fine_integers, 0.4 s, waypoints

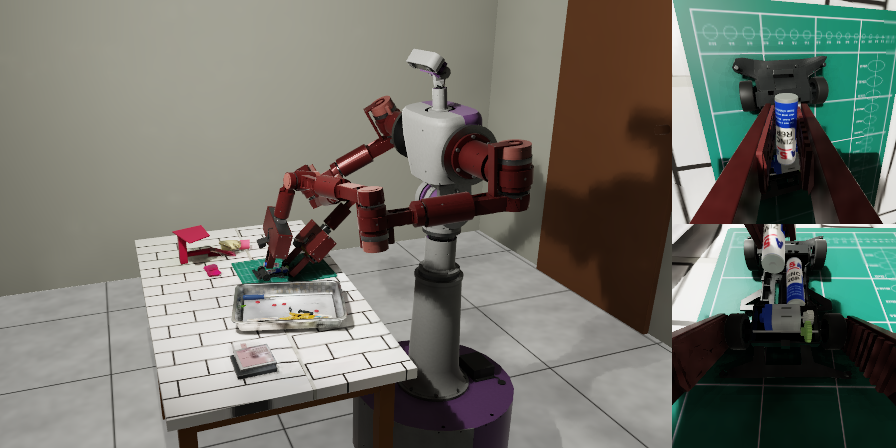R 457 -114 24, 73 0 -69, 0 -100 0, 75. L 527 -103 53, 17 -26 -95, -4 -97 25, 13. Camera 956 1676 847, -32 -88 -34, -94 34 0
45661,-11400,2383,28857,-30,12406,7453,52681,-10324,5339,28724,-314,2604,1312

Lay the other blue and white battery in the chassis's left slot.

45666,-11400,2389,28857,-31,12409,6831,51826,-10405,4126,28702,-202,2943,707
